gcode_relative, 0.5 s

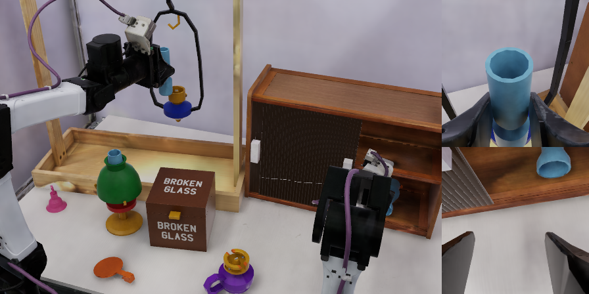R 415 -325 106, 93 -10 -36, -16 -98 -15, 62. L 480 174 366, 96 -29 0, -29 -96 -1, 29. Camera -545 -301 884, 79 26 -55, 31 -95 0

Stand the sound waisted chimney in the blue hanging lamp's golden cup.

T1 G91 G1 X17.8 Y-43.7 Z-23.9 A-4.8 B-4.6 C-1.8 S61.6
T2 G91 G1 X18.1 Y-4.0 Z-0.2 A0.0 B0.0 C0.0 S7.6
